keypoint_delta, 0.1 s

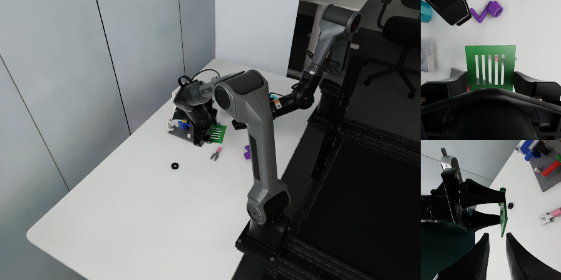R 90 680 799, -91 39 -13, 31 87 39, 20. L 1 714 798, 30 89 35, -26 43 -86, 65. Camera 851, 0 69 73, 100 0 0

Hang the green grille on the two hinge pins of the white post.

R500500500502503501499496498 L515483499514478547488510475
